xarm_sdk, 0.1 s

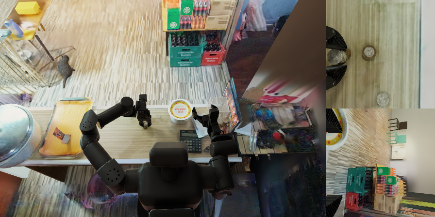R 474 -236 207, 95 13 -28, 13 -99 0, 105. L 441 138 41, 0 -1 -100, 1 -100 1, 29. Camera -173 21 1274, 51 -1 -86, -4 -100 -2
right.set_servo_cartesian([474.5, -235.7, 207.5, 179.9, -73.5, 7.6])
right.set_gripper_position(850)
left.set_servo_cartesian([441.0, 137.8, 40.9, 179.4, 0.2, 0.3])
left.set_gripper_position(232)

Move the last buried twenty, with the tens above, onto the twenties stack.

left.set_servo_cartesian([434.8, 145.0, 37.5, 179.6, 0.0, 0.1])
left.set_gripper_position(135)
